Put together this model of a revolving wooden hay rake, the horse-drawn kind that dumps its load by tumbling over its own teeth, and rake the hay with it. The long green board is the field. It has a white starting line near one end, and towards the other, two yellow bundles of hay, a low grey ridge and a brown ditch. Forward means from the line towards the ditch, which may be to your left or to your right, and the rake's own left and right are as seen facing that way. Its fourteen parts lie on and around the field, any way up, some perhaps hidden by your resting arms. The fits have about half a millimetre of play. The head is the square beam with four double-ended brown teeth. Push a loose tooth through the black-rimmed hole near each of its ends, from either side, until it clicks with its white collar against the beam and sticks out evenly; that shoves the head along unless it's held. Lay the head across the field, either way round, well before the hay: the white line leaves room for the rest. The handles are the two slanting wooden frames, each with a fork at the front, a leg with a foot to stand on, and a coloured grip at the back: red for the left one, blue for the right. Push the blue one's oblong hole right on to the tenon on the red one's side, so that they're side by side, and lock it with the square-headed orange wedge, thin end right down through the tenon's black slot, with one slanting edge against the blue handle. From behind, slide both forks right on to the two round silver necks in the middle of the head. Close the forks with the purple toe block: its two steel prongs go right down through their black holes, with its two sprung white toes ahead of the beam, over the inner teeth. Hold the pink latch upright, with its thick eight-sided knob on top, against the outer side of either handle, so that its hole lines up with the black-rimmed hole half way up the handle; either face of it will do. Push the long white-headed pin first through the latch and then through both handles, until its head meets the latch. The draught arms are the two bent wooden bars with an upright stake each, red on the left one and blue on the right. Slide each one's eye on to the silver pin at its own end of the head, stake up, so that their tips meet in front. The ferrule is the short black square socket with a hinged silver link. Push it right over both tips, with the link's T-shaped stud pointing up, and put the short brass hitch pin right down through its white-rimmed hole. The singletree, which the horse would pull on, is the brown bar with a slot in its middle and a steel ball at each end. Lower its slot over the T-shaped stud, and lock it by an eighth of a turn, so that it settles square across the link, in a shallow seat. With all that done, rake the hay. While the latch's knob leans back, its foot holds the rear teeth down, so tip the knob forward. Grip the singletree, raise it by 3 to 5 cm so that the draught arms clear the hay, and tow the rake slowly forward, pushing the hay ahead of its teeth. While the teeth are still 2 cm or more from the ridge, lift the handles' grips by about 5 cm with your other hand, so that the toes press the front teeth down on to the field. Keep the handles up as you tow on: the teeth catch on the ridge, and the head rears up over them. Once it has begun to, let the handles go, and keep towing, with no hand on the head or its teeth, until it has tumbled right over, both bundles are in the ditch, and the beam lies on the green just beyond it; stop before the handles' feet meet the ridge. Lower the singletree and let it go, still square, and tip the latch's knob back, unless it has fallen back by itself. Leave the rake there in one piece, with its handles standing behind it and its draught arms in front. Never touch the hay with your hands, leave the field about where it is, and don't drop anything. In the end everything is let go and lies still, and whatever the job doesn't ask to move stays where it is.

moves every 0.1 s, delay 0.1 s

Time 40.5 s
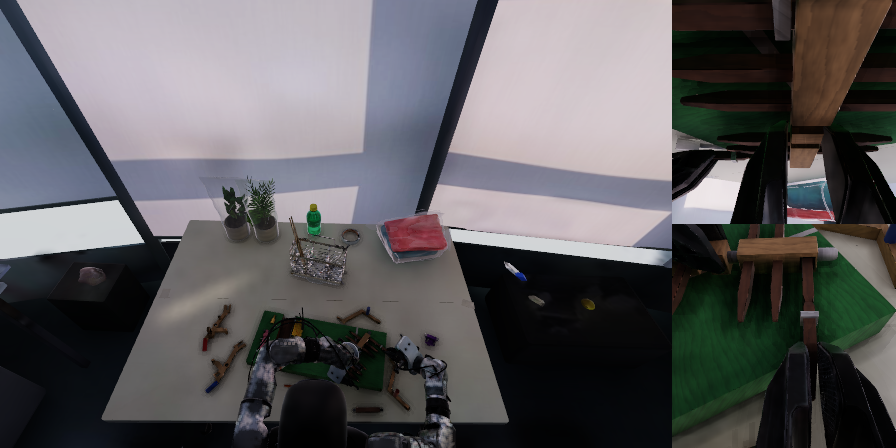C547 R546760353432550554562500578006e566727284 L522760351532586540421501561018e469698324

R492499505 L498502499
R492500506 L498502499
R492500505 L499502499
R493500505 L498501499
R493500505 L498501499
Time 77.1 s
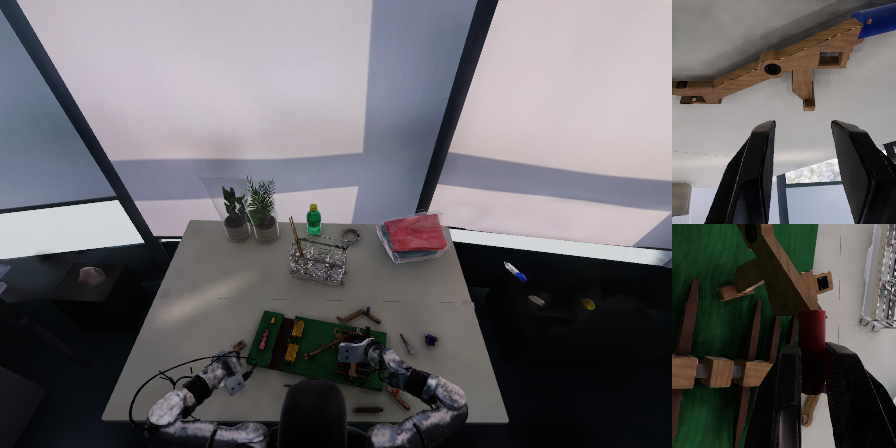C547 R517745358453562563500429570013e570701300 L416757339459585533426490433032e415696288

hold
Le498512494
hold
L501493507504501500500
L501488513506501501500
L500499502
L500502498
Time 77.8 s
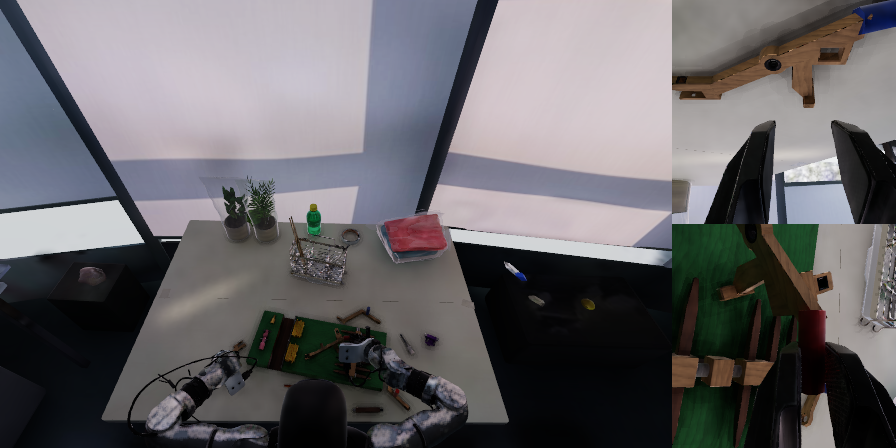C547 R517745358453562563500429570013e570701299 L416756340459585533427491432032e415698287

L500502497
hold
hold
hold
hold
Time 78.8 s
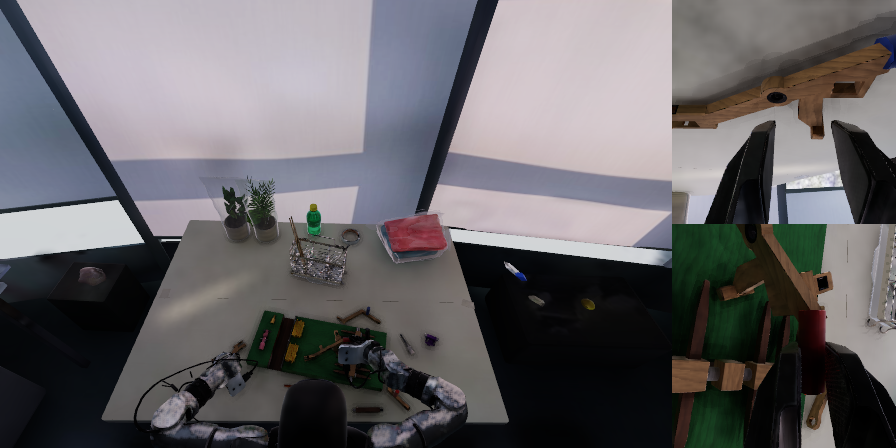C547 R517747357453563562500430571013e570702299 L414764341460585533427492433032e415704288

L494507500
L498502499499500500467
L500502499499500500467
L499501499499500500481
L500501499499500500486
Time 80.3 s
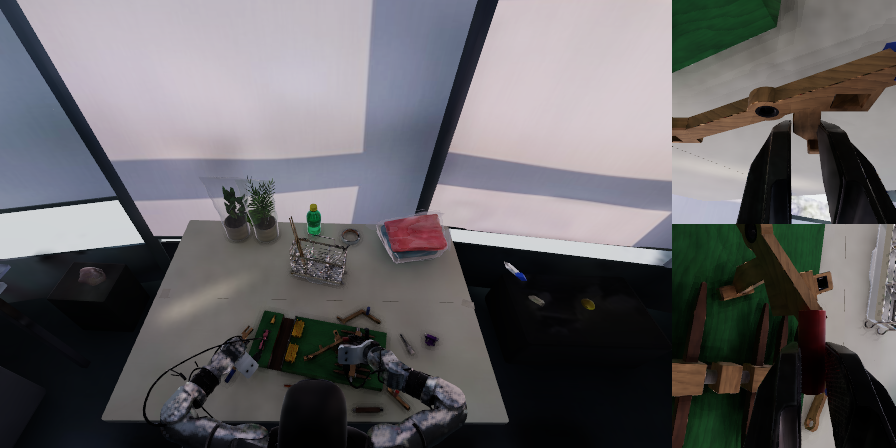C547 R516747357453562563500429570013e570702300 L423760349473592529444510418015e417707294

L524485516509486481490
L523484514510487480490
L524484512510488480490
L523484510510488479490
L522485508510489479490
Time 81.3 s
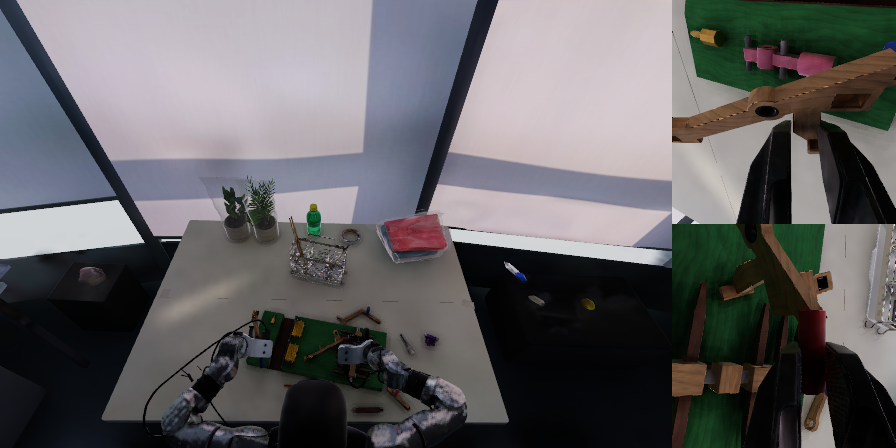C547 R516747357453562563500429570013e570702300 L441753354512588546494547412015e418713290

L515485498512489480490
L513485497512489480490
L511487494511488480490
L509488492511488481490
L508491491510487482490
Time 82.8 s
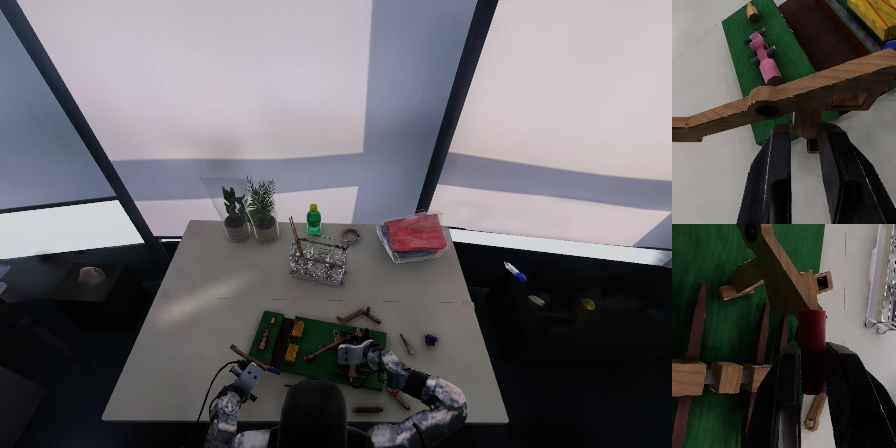C547 R516747357453562563500429570013e570702300 L446753337522553582582536455015e432732255

L501504484501484484490
L502502486501484484490
L502503485500484485490
L503502485499484485490
L504502487499485486490
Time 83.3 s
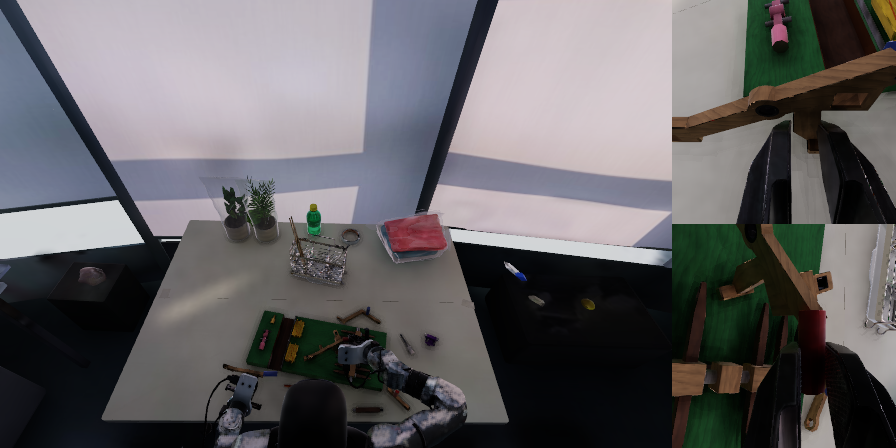C547 R516747357453562563500429570013e570702300 L445756331511549586596516479015e442733247

L504500490499490490490
L504502493499493493490
L505504494499495495490
L505506494499495495490e504496494
L506508494499496495490e503496494
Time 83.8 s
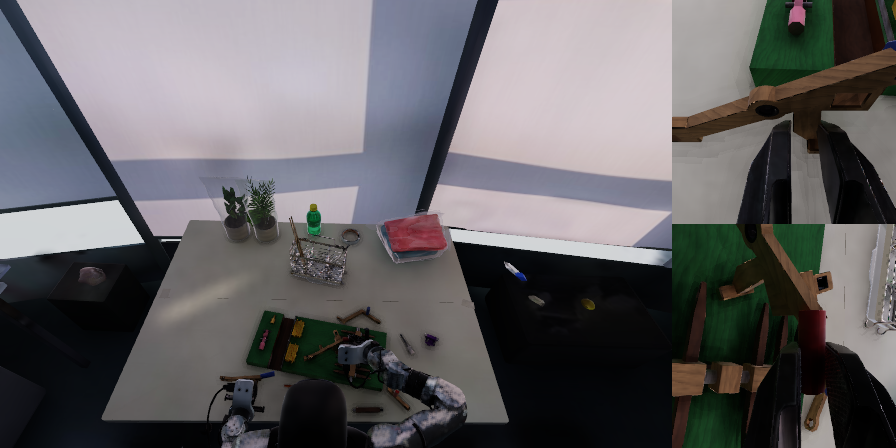C547 R516747357453562563500429570013e570702300 L445757328503549587600504494015e449734244

L507506496499497495490
L506503497500499496490
L506500497
L506499497
L506499497
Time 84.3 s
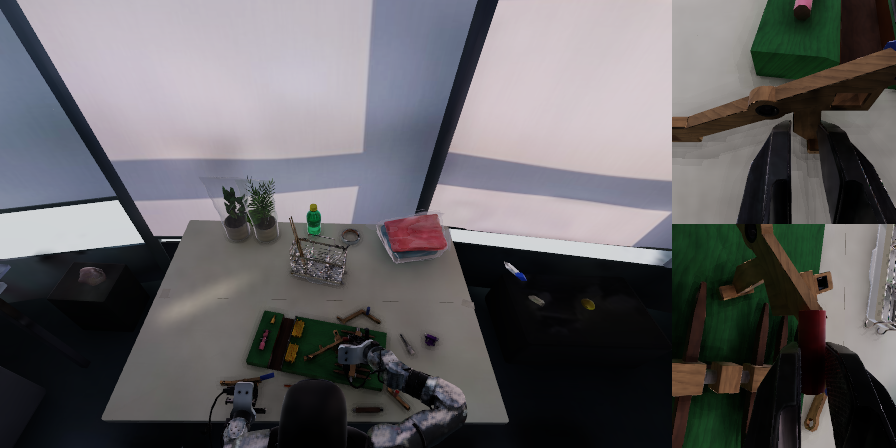C547 R516747357453562563500429570013e570702300 L445760327501550587600501498015e450733243

L506499498
L505498499
L503498499
hold
hold
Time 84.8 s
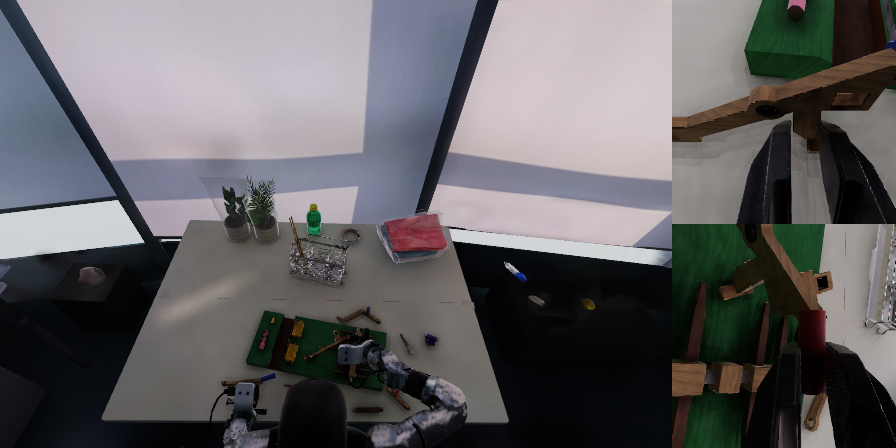C547 R516747357453562563500429570013e570702300 L446759326502550587600500497015e450733242

hold
hold
L500507500
L500513499500499499490
L500515499
L499512499
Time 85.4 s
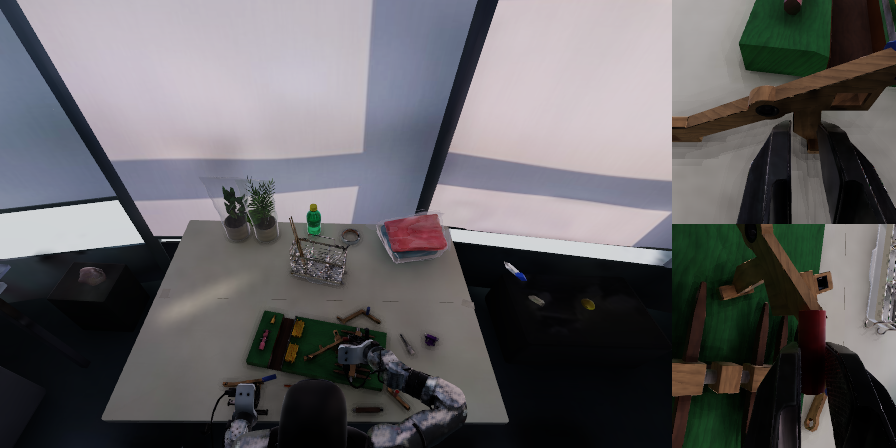C547 R516747357453562563500429570013e570702300 L446761326503549587600498498015e450733242

L499506500
L499503500
L499501500500500501514
L499501500500500501514
L498502500500500501511
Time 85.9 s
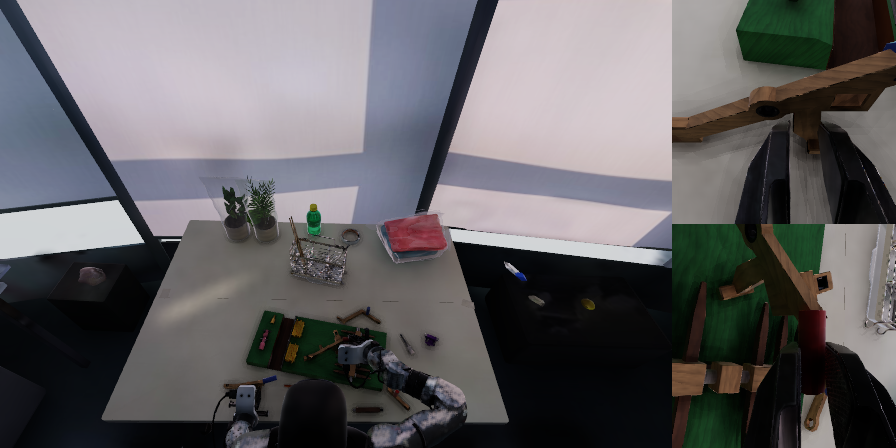C547 R516747357453562563500429570013e570702300 L446763326503549587600498498021e451733242

L498502499
hold
hold
hold
L500497494
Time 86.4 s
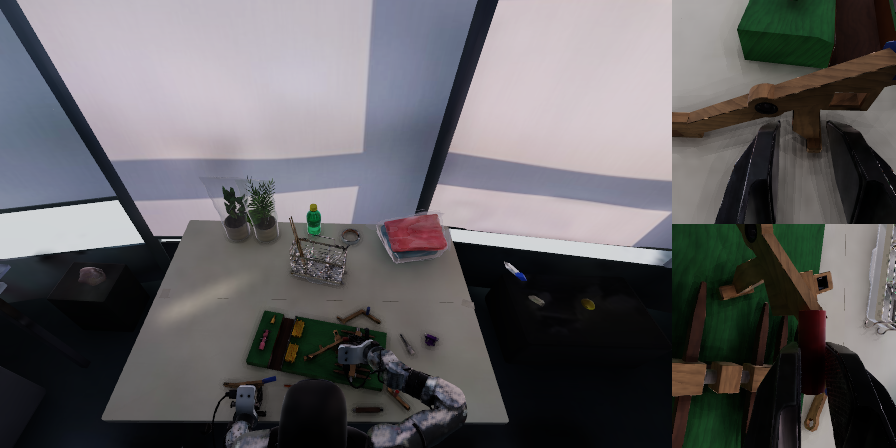C547 R516747357453562563500429570013e570702300 L446764326502549587600499498027e451732241

L500493488
L500486479500500500507
L499481475501500500507
L499482484502508501500
L499484496503516501500
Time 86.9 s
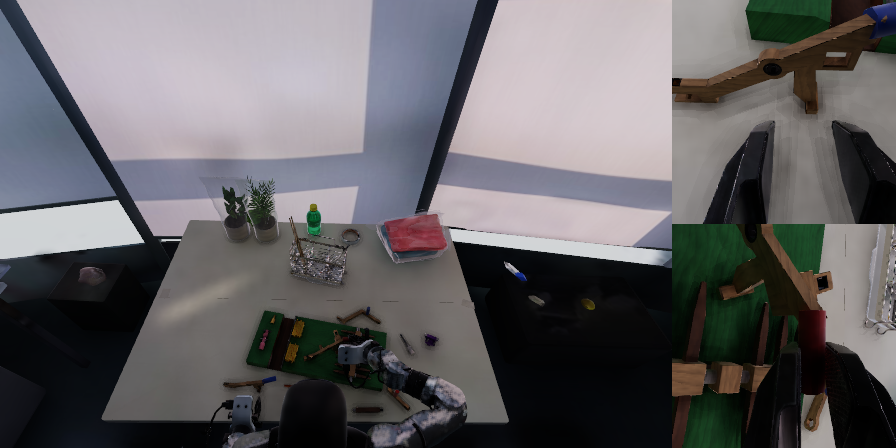C547 R516747357453562563500429570013e570702300 L446761318502552586600499497033e452726236

L498487503503521502500e467489502
L495489501501520502500e466488504
L495489502500520502500
L494489501499519502500
L494489503499520502500
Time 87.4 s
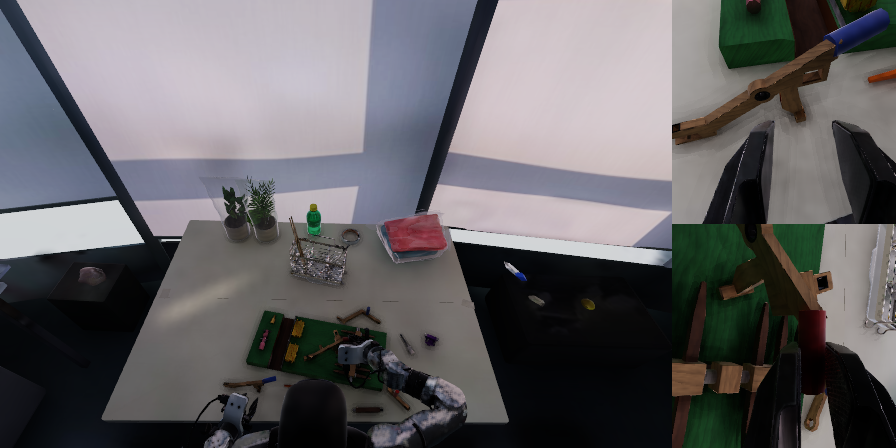C547 R516747357453562563500429570013e570702300 L446756318527551582594503467033e441721237

L494488505500520502500
L494489507500520503500
L493490508499519503500
L493493509498519503500
L493494509498519503500
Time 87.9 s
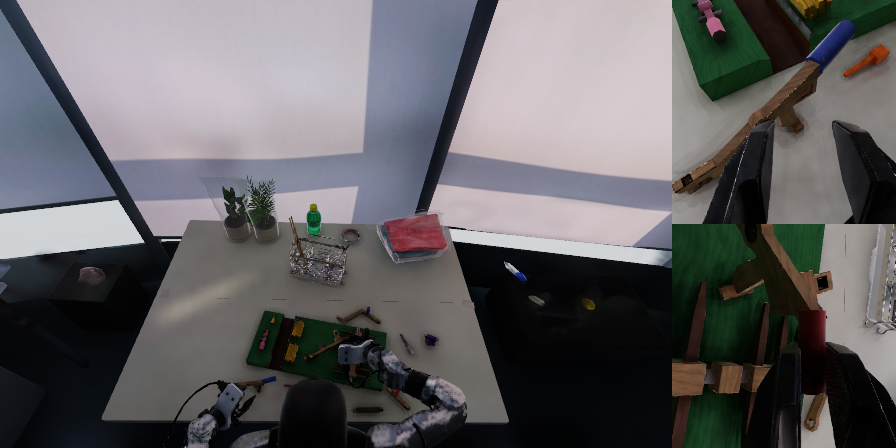C547 R516747357453562563500429570013e570702300 L446752320550554567578505438033e429718244

L493495509498519503500
L493496510498519503500
L494498509497519503500
L494499508496519503500
L493499506496520504500
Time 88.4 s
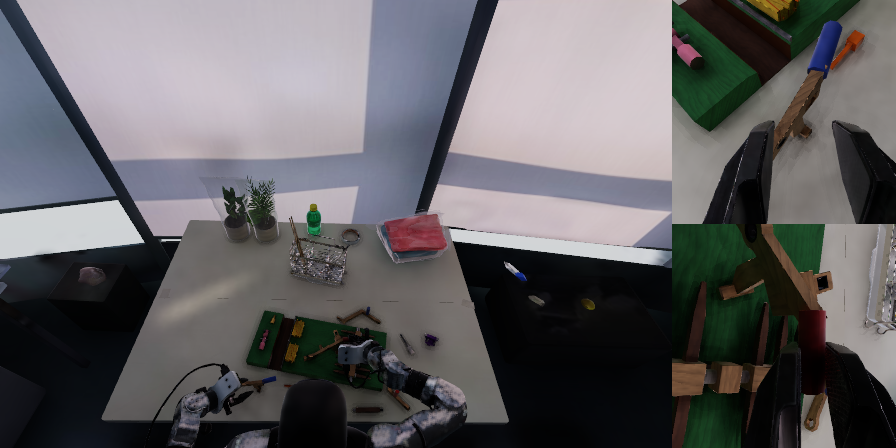C547 R516747357453562563500429570013e570702300 L445752323566559546554505416033e420717256

L492500505496520504500
L492500504496519505500
L492500504497519505500
L491501504497519506500
L491502504498519506500e495490530
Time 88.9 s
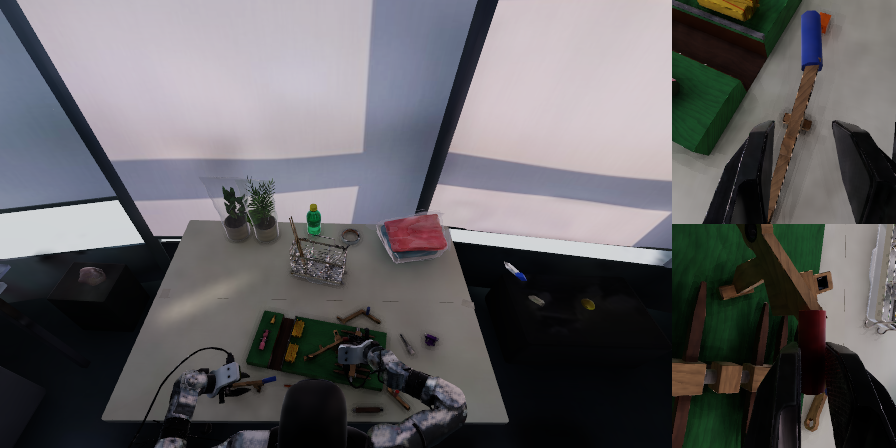C547 R516747357453562563500429570013e570702300 L444752324573565520525502403033e416716269

L490502503497520506500e496489530
L490501502497520505500
L493500502499512502500
L493500501500504502500
L495498502
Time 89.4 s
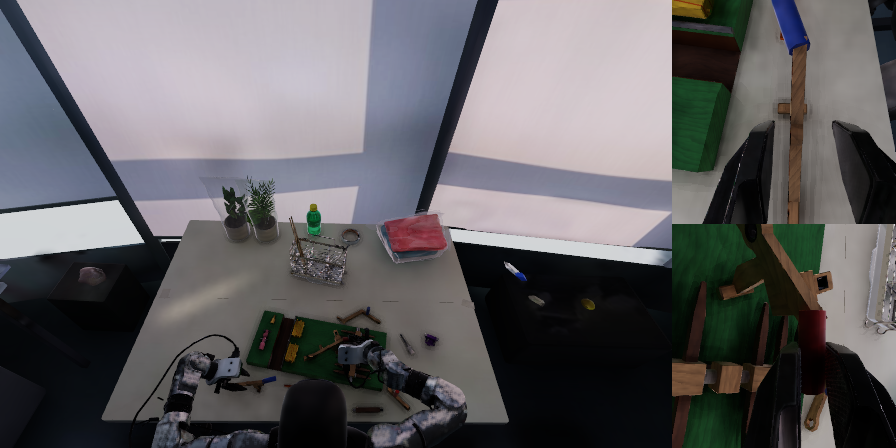C547 R516747357453562563500429570013e570702300 L442754324572570497497499400033e416715281

L496495506
L496494506
L496494507
L497494506
L498495505
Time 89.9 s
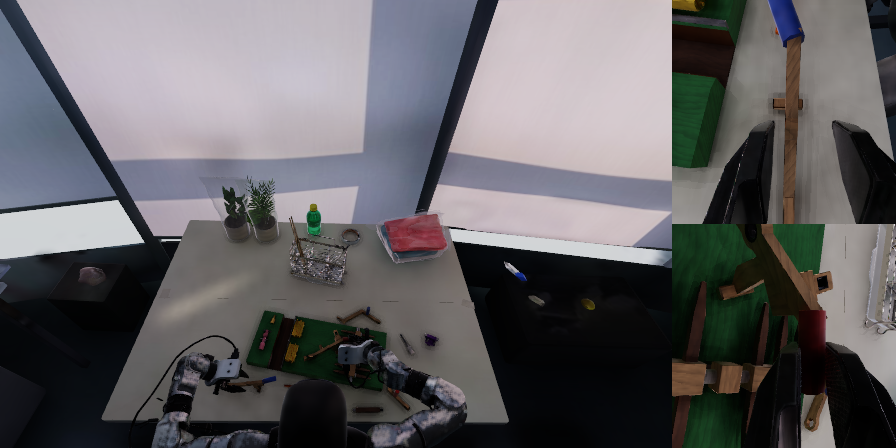C547 R516747357453562563500429570013e570702300 L441754324571570497497498400033e416715281

L499497503
L500498502
hold
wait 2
L508506501500502500500
L515512502501504500500
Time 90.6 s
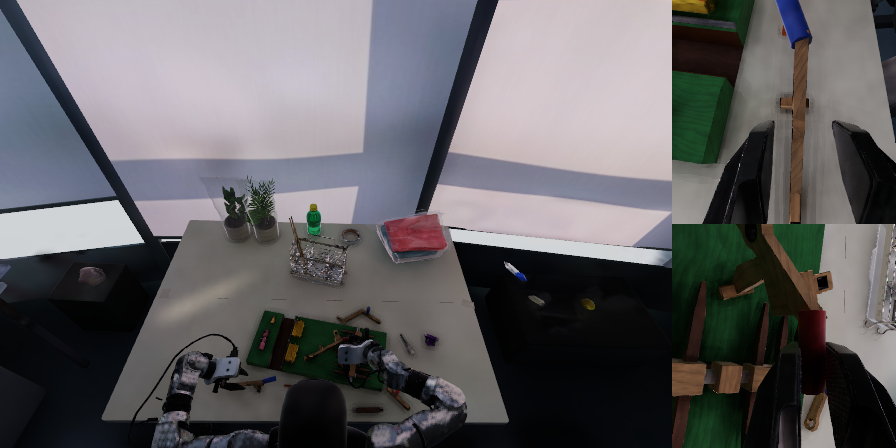C547 R516747357453562563500429570013e570702300 L441753325571570498498500400033e416714281

L517516501500504500500
L514517498e500499503
L508511497e499495502
L505507496
L504503497499500499466
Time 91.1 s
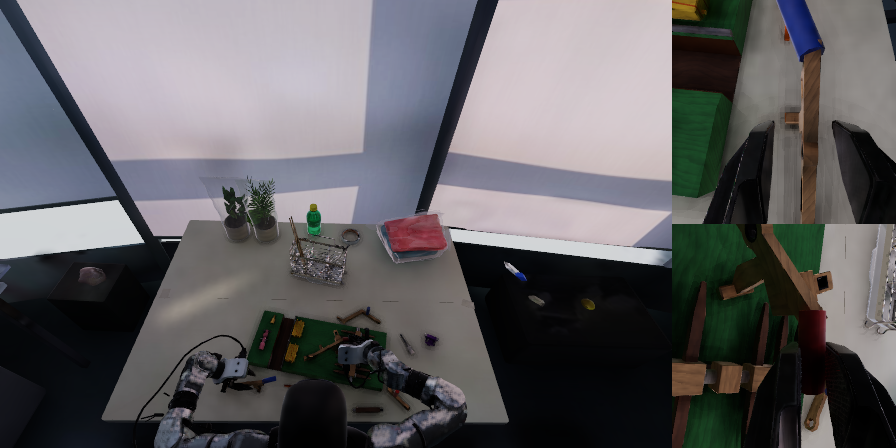C547 R516747357453562563500429570013e570702300 L446757326571570497495501400033e416715282

L502503498499500500466
L502502498499500500480
L501502498499500500493
L501502498499500500493
L501502498499500500493
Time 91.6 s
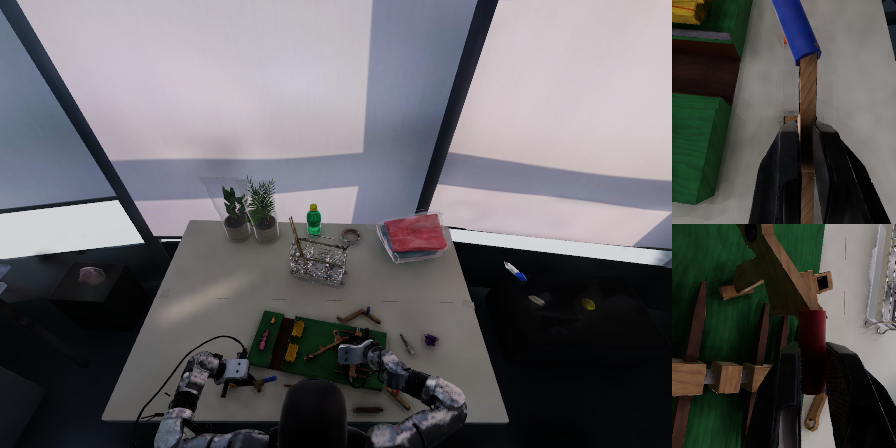C547 R516747357453562563500429570013e570702300 L446757326571570497495501400008e416715283

L507485507500498499493
L513467516500495499493
L520463525501494499493
L523468531502493498493e501487518
L523477531501493498493e503493522
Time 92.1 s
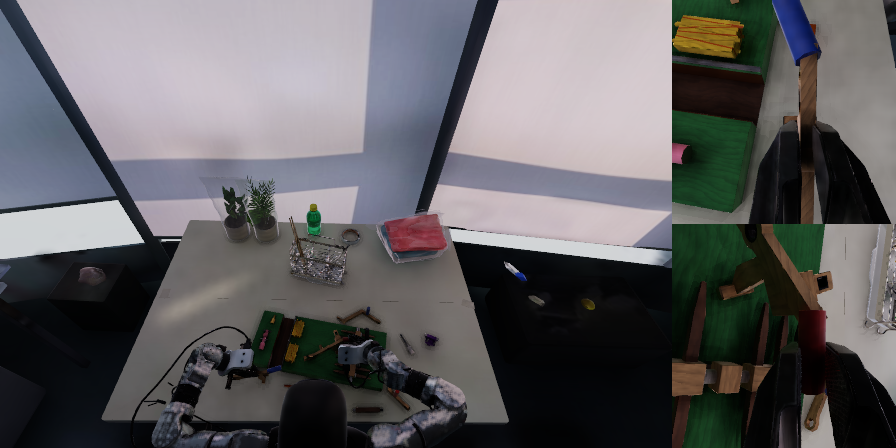C547 R516747357453562563500429570013e570702300 L451749332571570501499502400008e416711285

L524484528499494498493
L526487528499494498493
L527488528500494498493
L526491528500494500493
L528493528500494500493
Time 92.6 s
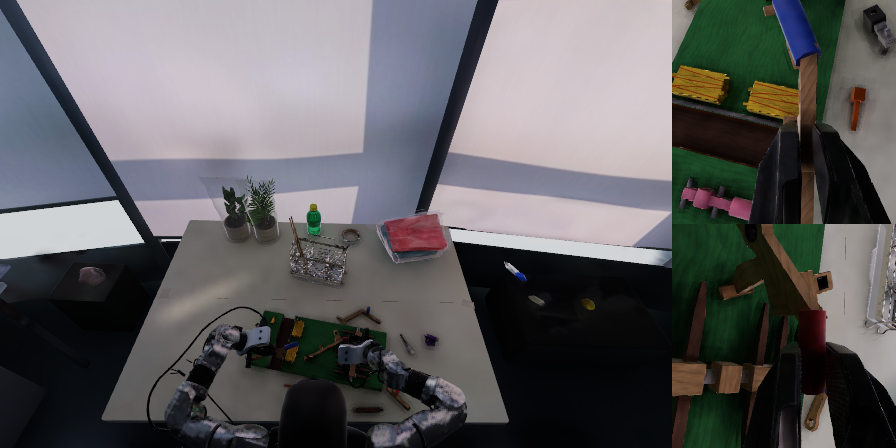C547 R516747357453562563500429570013e570702300 L463741344574567507508502400008e419711296

L529494528500494501493
L530496527500493501493
L531497527500493502493
L532498526500494502493
L532499526500493502493
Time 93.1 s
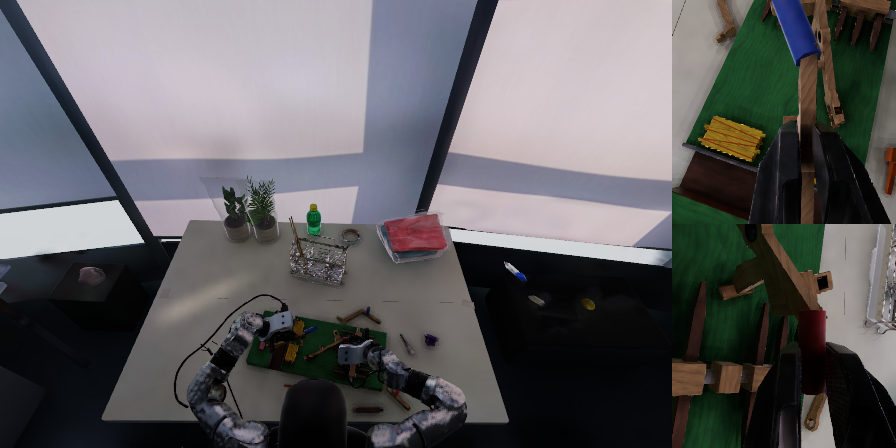C547 R516747357453562563500429570013e570702300 L478739355573567511515500401008e428713308

L533500525501493502493
L533499525501493503493
L532502523501492503493
L529505520501492503493
L524506517501493502493
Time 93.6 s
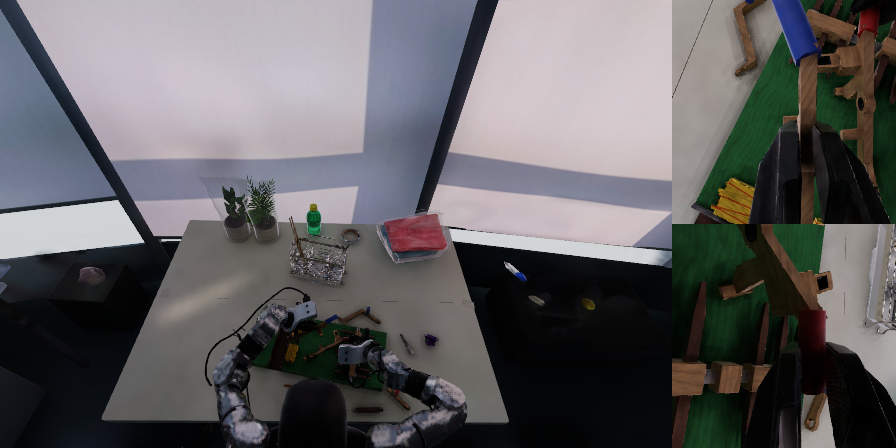C547 R516747357453562563500429570013e570702300 L493741363570569516525498403008e440714317

L520502515502495502493
L515499512502496502493
L511501508503498501493
L507503505503499501493
L506503503504500500493
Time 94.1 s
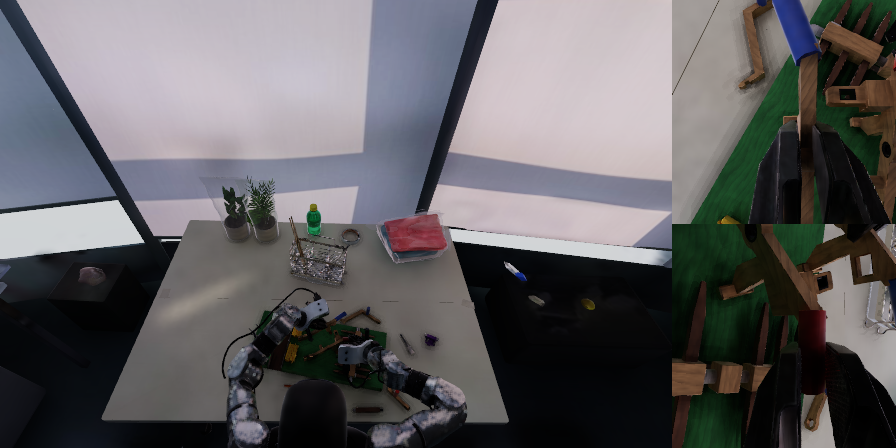C547 R516747357453562563500429570013e570702300 L500745367568571520532497405008e447715320

L506502502503501500493
L506501502503501500493
L507501502503501500493
L506503502503501500493
L506500502503501500493
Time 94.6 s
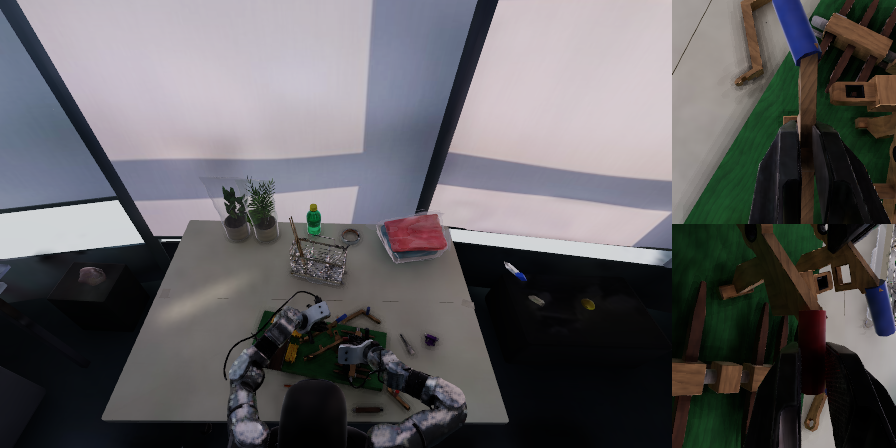C547 R516747357453562563500429570013e570702300 L500749367567571521533497406008e448717319

L505496503503501500493
L504495503503501501493
L504495502503501501493
L504495502503501501493
L504495502503501501493
L503495502
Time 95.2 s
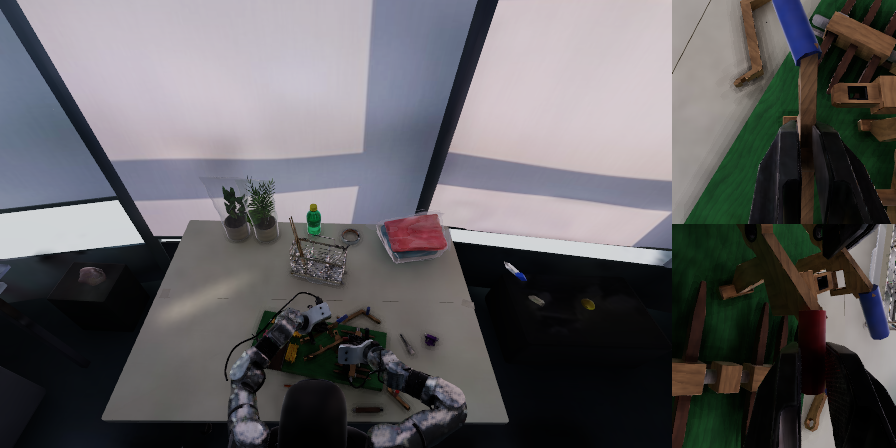C547 R516747357453562563500429570013e570702300 L501750367567571522533498406008e448717319

L502496502
L502497501
L501498501
hold
hold
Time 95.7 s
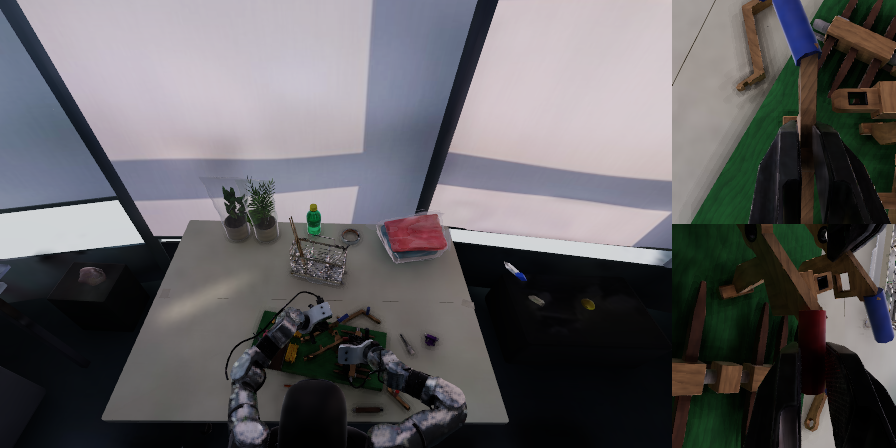C547 R516747357453562563500429570013e570702300 L501749367567571523532500405008e448717319

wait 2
L498502498
L497504496500498502493
L497504496
L496503497
L497502499
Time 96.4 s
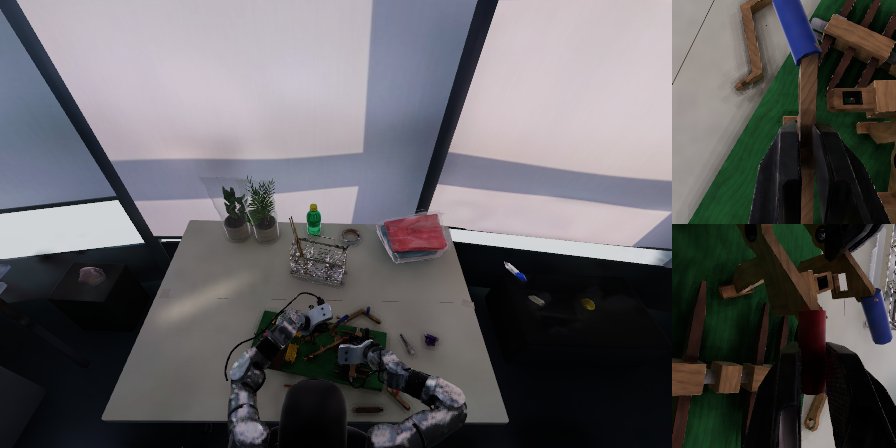C547 R516747357453562563500429570013e570702300 L501749366566571524533501405008e448718319

L497502499
L498503499
L498502499
L499501500
hold
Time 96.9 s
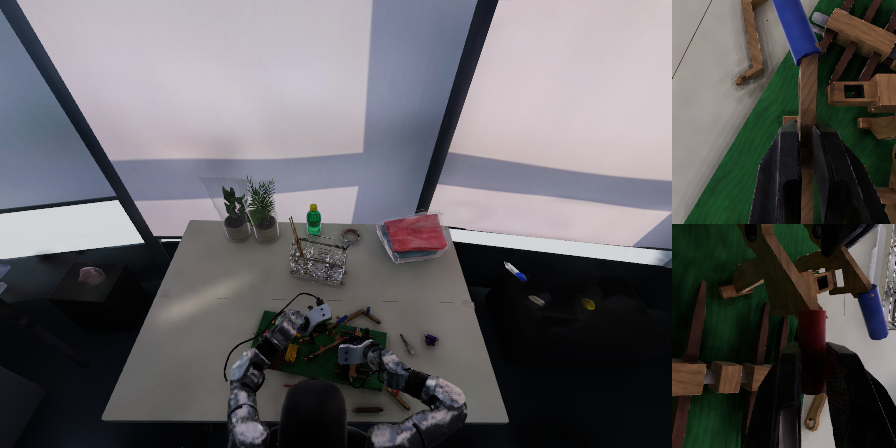C547 R516747357453562563500429570013e570702300 L501750366565572524533501406008e448718319

hold
L500500497
L501500495
L502500495
L503500495
L502500494
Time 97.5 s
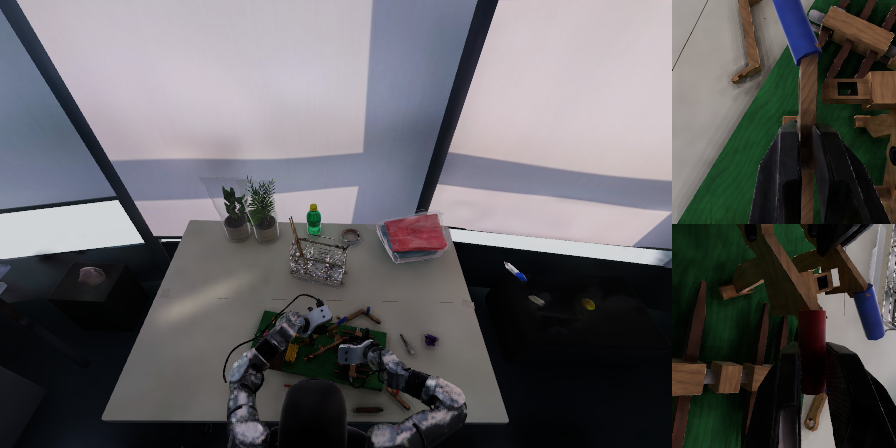C547 R516747357453562563500429570013e570702300 L501750365565572524534502406008e447718318

L503500493
L503500493
L503500492
L504500491
L503500493
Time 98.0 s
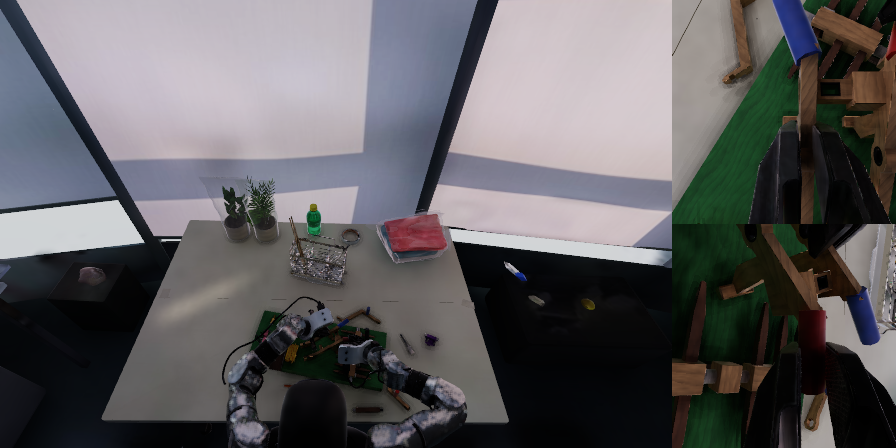C547 R516747357453562563500429570013e570702300 L502750363565572525534502406008e447720317

L503500493
L503500492
L503500493
L503500492
L503500492
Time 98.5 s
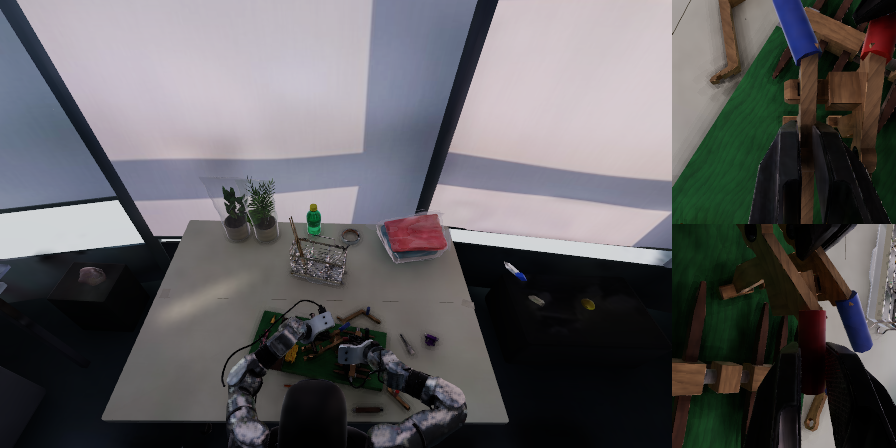C547 R516747357453562563500429570013e570702300 L503750360565572524534502406008e446721317

L503500492
L503500495
L502500497
L502500498
L502500498
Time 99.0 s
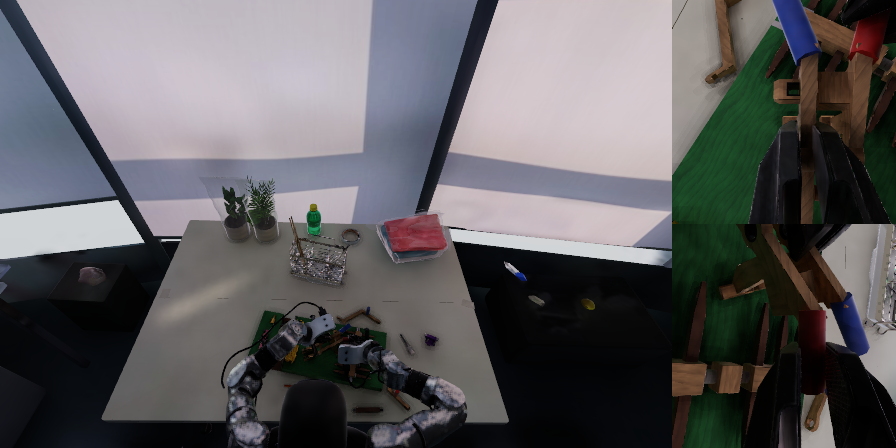C547 R516747357453562563500429570013e570702300 L503750359565572525534502406008e446722316

L502500498
L501500498
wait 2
R500500500500500500514 L501500499500500500514
R500500500500500500514 L501500499500500500514
R500499500500500500512 L500500500500499500511
R498496502
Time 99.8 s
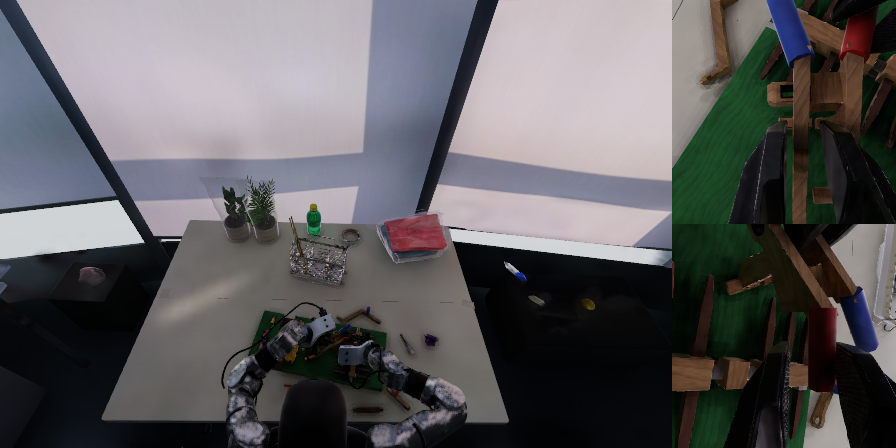C547 R517748357454564562500430572024e570703300 L503750358565572524534501406020e446722316

R498496502
R498496502
R498496501
R502493496 L497494500
R505489491 L493488498
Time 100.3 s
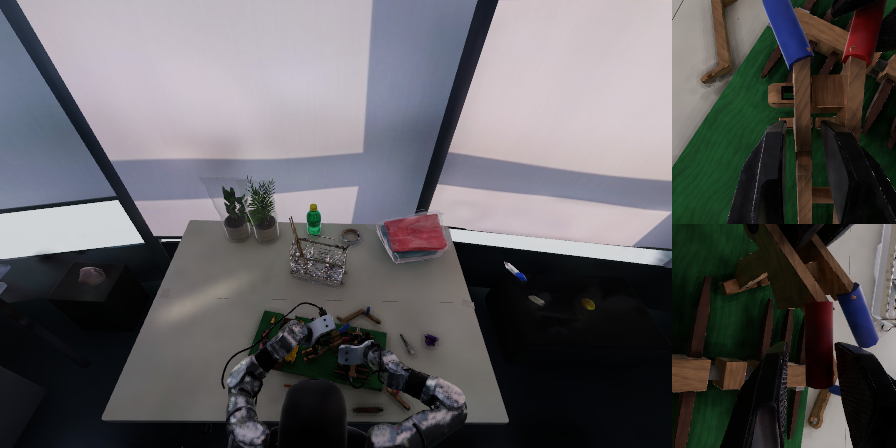C547 R517747357454563562500430571025e570702299 L503750358565572525534501406020e445721316

R510484484501499500506 L487478496500500500507
R512482478499499501506 L483471495501500500507
R499493477493499502505 L474472497
R481504478488499504500 L467478499
R474513481485499504500 L466483501
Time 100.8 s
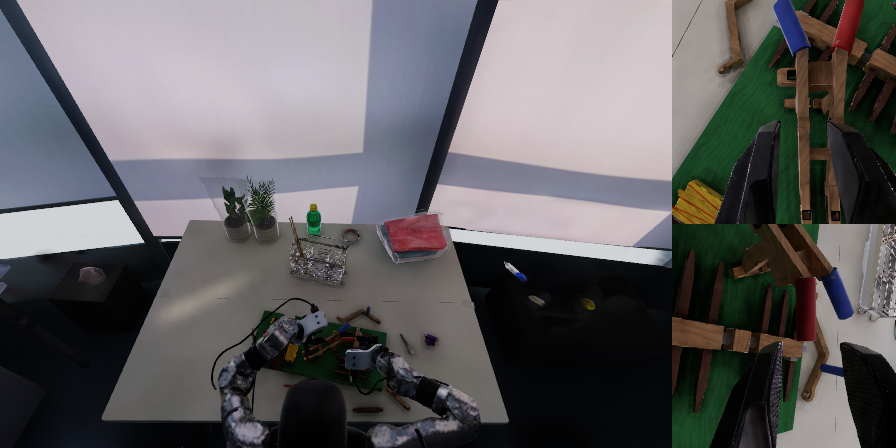C547 R520741351453563562500430572032e573696293 L495741357564572525535501406027e440717315

R479515482484501502500 L467483501
R479516482483502502500 L465483500
R479515482484502502500 L465484501
R480515482484502502500 L465485501
R479515483484501502500 L464485501500500500500
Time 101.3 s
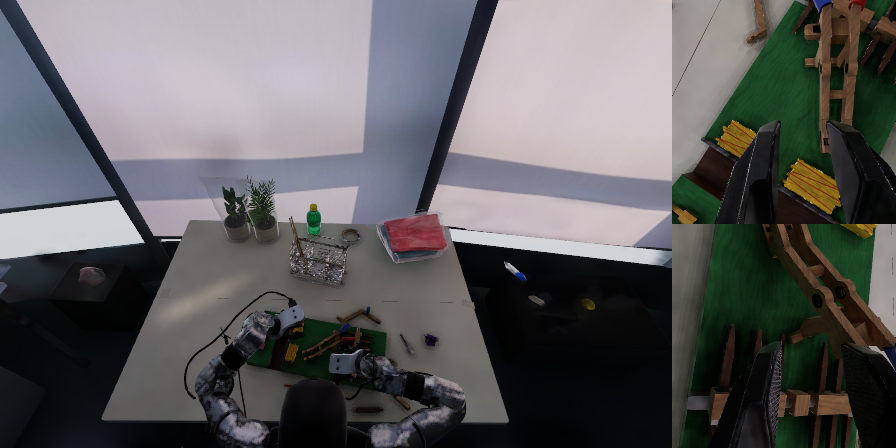C547 R508746343448572546504448585032e568702302 L480734357564572525535502406027e430711311

R480514484485501502500 L464485502
R481514485484502501500 L464485502
R480514484484502501500 L462483502
R480513485485501502500 L462484503
R480514484484501502500 L475489503
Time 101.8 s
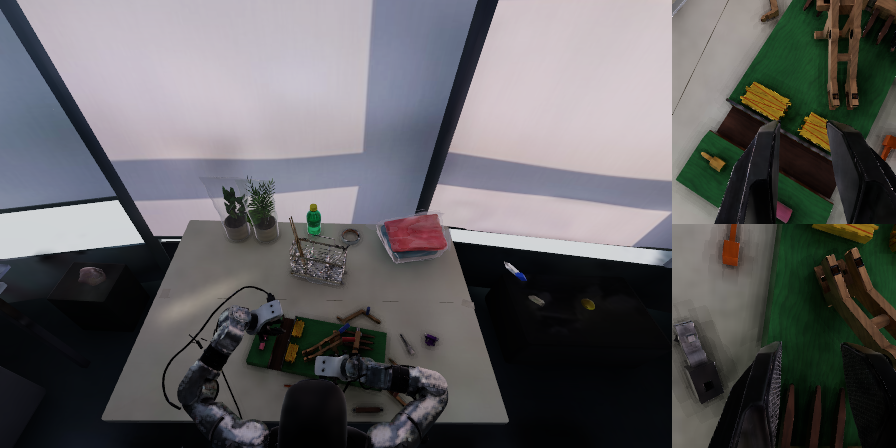C547 R497751336445578529506469595032e561707309 L465728357565572524534501406027e424706306

R479513484484501502500 L488494503
R480513484485501502500 L494496502
R490509490490501500500 L494497503
R492508492492501500500 L495497503
R491508491492501500500e490511501 L496498502
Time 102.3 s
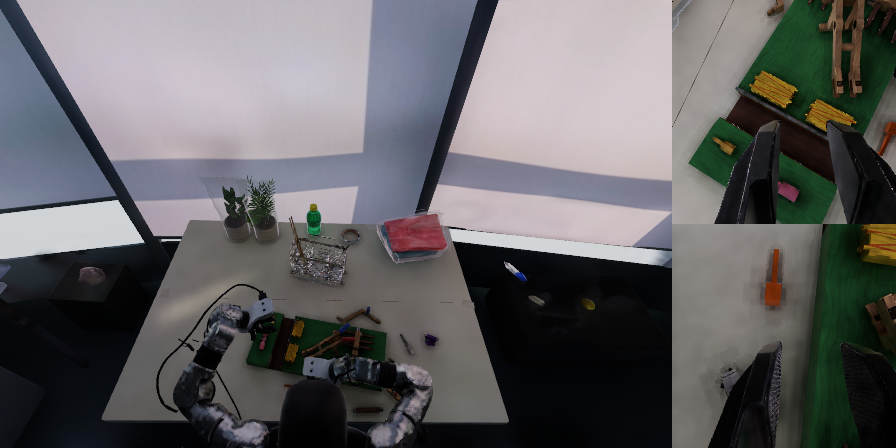C547 R489755330442580516508486599032e555713313 L461727357565572524534501406027e422704304

R489507490492500501500 L498499501e498493498
R493507492493500501500 Le498493498
R495506494495500500500 L501502499
R493505493495500500500 L502504498
R492505492495500501500
